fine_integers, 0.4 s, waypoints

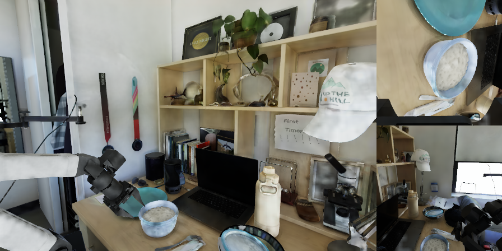R 258 6 137, 59 3 -80, 80 5 59, 47. Camera 9 -559 517, 65 75 -13, 76 -65 -1
25823,606,13700,18001,19199,6258,4691

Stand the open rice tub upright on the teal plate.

24059,2109,13098,17762,20142,6072,4624
